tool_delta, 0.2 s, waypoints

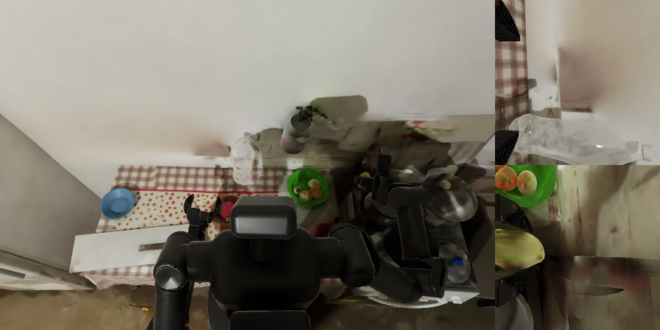R 505 1171 579, 7 80 59, 99 0 -12, 45. L -194 1221 526, 12 27 96, 99 -1 -12, 105. Camera 1399, -1 87 49, 100 1 0

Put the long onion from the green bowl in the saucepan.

R494536490497498503455
